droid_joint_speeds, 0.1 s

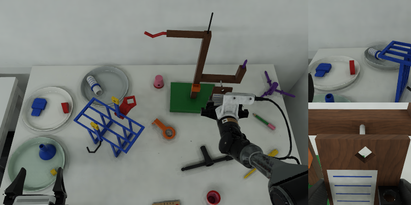R joints 20 101 -44 41 -30 -25, 445 -216 122, 89 -5 -46, -6 -100 -1, 61. L joints -2 -1 0 5 9 -7, 185 298 199, 100 1 -8, 1 -100 -2, 89. Camera -12 5 912, 50 0 -87, 0 -100 0

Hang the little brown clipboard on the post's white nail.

[-0.04, 0.13, -0.16, -0.02, 0.05, -0.04, 0.43, 0.00, 0.00, 0.00, 0.00, 0.00, 0.00, 0.00]
